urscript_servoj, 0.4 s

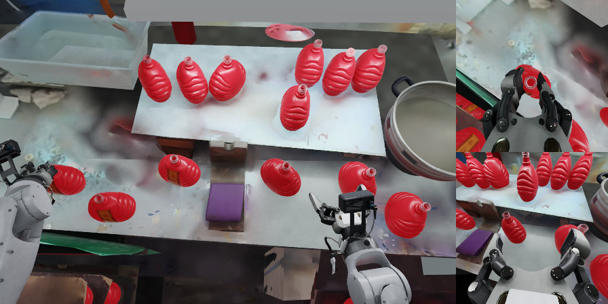R joints -101 -77 91 -122 -76 -3 25, 459 -233 204, 95 16 -25, 16 -99 -1, 121. L joints 69 -40 -80 -82 36 32 -40, 526 566 160, 64 38 -67, 52 -85 1, 24. Camera 245 39 923, 40 0 -92, 1 -100 0
servoj([-1.7711, -1.3382, 1.5919, -2.1235, -1.3336, -0.0589, 0.4379]) # right
rq_move(0) # right
servoj([1.2031, -0.6986, -1.3879, -1.4390, 0.6290, 0.5505, -0.7009]) # left
rq_move(204) # left

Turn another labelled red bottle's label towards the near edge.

servoj([1.1977, -0.7093, -1.3765, -1.4264, 0.6376, 0.5585, -0.6984]) # left
rq_move(255) # left
